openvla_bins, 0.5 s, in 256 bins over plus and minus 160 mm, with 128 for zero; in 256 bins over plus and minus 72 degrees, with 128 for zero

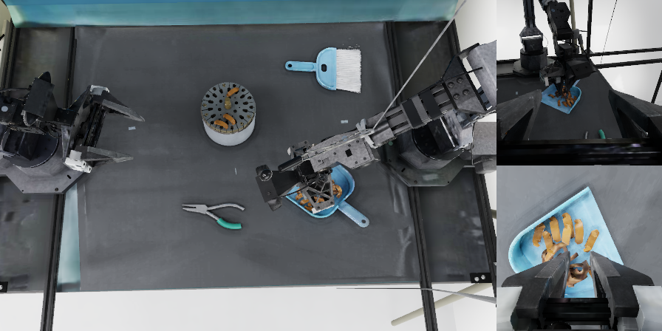R 135 42 957, 1 27 96, -35 -90 25, 19. L -209 -51 738, 98 19 -2, -19 94 -28, 67. Camera 993, 1 -28 -96

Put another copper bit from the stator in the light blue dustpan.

77 49 87 128 125 116 74 128 128 128 128 128 128 253
